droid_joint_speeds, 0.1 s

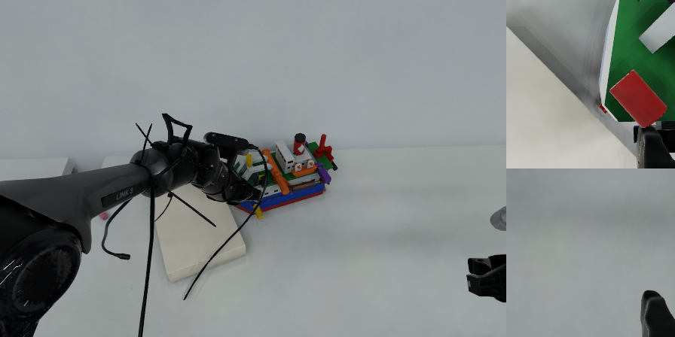R joints 6 51 -28 -2 34 2, 231 -275 173, 61 4 -79, 7 -100 0, 21. L joints -24 118 -81 -2 29 -1, 440 85 79, 43 -18 -88, -39 -92 0, 17. Camera 37 36 585, 68 1 -73, -1 -100 -3

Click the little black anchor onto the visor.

[0.00, 0.00, 0.00, 0.00, 0.00, 0.00, 0.79, -0.01, -0.02, 0.01, 0.05, 0.02, -0.06, 0.68]
